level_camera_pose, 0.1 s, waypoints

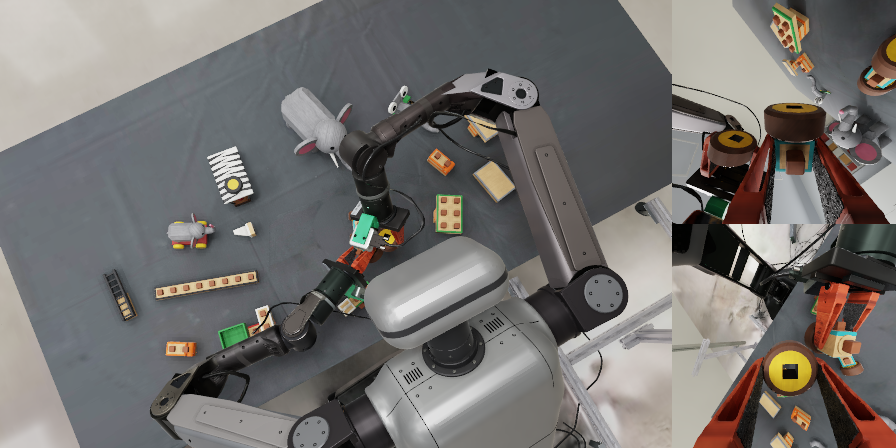R 104 1032 191, 25 83 -50, -82 46 35, 51. L 59 1098 182, 60 17 78, -63 71 32, 31. Camera 1281, 0 98 21, 100 0 0
R526758298525583450418546535051 L515774296560517578437571532031

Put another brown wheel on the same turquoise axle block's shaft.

R520754300522583449419545538039 L516774296560517578433563538019
